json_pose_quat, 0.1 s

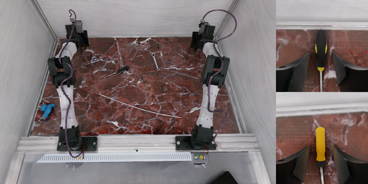R 663 -414 23, 80 -3 -59, -4 -100 0, 54. L 677 365 32, 82 1 -57, 1 -100 0, 54. Camera -173 -10 904, 47 0 -88, -1 -100 0
{"right": {"position": [0.663, -0.414, 0.023], "rotation": [0.008, 0.892, -0.020, 0.451], "gripper": 0.054}, "left": {"position": [0.677, 0.365, 0.032], "rotation": [0.002, -0.885, -0.007, -0.465], "gripper": 0.054}}

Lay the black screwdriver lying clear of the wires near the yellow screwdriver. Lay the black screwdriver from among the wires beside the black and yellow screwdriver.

{"right": {"position": [0.640, -0.426, 0.083], "rotation": [0.055, 0.880, -0.111, 0.458]}, "left": {"position": [0.665, 0.338, 0.080], "rotation": [-0.023, -0.883, 0.040, -0.467]}}
